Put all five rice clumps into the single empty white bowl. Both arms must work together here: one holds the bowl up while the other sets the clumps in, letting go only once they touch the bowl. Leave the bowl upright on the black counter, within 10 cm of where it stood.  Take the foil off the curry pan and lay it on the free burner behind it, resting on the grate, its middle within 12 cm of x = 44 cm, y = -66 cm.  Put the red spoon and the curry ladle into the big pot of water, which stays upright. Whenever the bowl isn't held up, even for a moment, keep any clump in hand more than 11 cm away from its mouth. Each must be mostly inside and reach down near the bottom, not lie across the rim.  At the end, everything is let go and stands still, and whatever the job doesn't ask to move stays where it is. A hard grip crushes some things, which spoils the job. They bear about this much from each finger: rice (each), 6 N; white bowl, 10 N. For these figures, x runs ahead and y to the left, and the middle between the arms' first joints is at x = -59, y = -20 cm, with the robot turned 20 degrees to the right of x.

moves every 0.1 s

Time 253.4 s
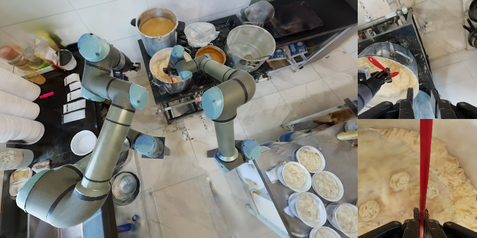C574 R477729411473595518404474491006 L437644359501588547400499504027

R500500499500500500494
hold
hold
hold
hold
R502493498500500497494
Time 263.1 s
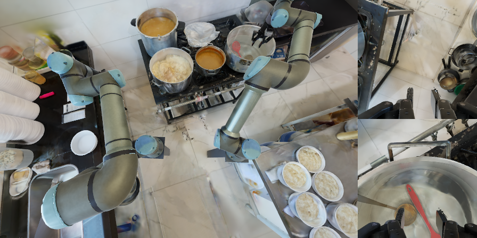C574 R646699452498600497403499525049 L380672355492593535423517438027

L415546451500471490500
L417546440501470490500
L422547431502470489500
L428547422503470490500
L436547416504470490500
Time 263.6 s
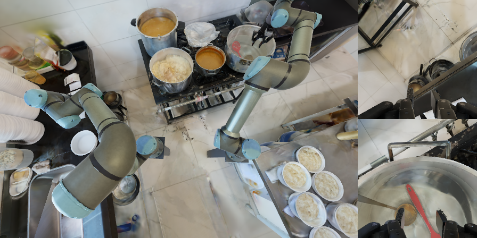C574 R646699452498600497403499525049 L344693326491594534463529412027

L445545410505470491500
L454544407506471491500
L464542406506473492500
L473540409506474493500
L482537412506475494500
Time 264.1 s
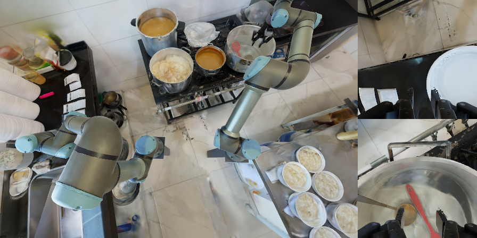C574 R646699452498600497403499525049 L326710289488592537503538408027

L490534418506477495500
L496530425506480496500
L501526434505482497500
L504522444505485497500
L505518455504488498500
